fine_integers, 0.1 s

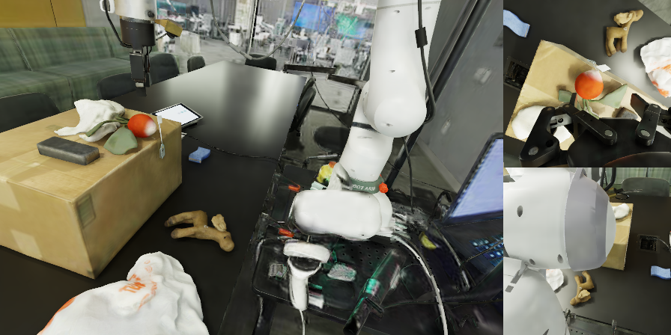R 604 100 412, -2 1 -100, -52 86 2, 88. Camera 162 653 629, 18 -83 -53, -95 -29 14
60399,10040,41196,8423,-30140,-208,8800

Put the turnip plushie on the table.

61835,9707,40500,8990,-30111,25,8800
